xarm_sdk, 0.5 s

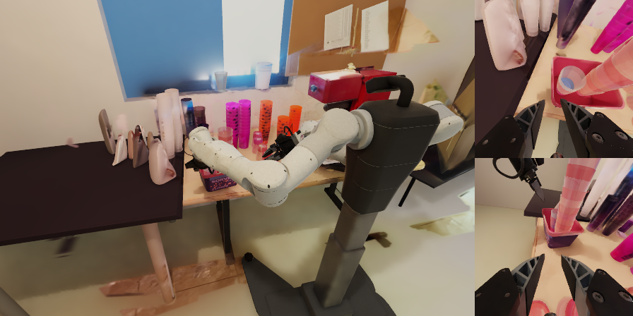R 318 306 156, 12 84 -53, 99 -6 13, 28. L 282 626 162, 56 3 -83, 23 -97 12, 28. Camera -604 646 788, 82 -17 -54, -21 -98 0
right.set_servo_cartesian([317.8, 306.4, 155.9, 165.9, -56.9, 98.3])
right.set_gripper_position(303)
left.set_servo_cartesian([281.5, 625.7, 161.5, 171.6, -32.9, 17.8])
left.set_gripper_position(303)

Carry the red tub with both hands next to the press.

right.set_servo_cartesian([317.6, 306.6, 155.8, 165.9, -56.9, 98.4])
right.set_gripper_position(297)
left.set_servo_cartesian([322.5, 626.9, 105.4, 171.7, -32.8, 17.4])
left.set_gripper_position(300)
